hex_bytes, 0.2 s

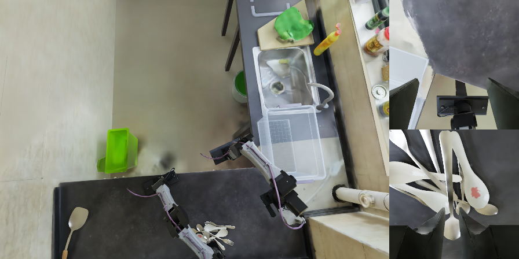R 87 1266 -415, 7 99 -13, -87 0 -50, 18. L 372 1051 -145, 20 88 -43, -90 -1 -43, 87. Camera 1348, 0 99 17, 100 0 0

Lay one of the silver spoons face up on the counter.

7E873180381382263EFFF800800800800800800000
